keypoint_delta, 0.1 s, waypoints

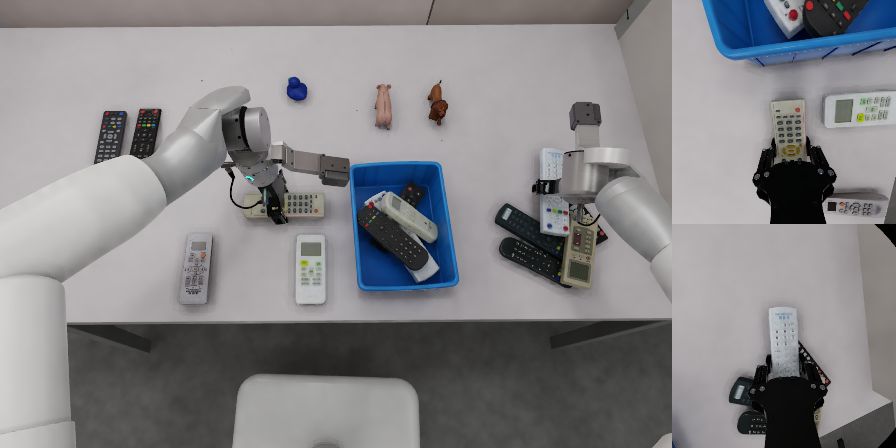R 449 810 389, 23 91 35, 97 -19 -14, 50. L -72 831 359, 17 99 0, 2 0 -100, 48. Camera 849, 3 93 36, 100 -3 0

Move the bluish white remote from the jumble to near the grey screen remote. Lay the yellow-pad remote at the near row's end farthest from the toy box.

R499456499541493495460509507 L494469498500500543501499456
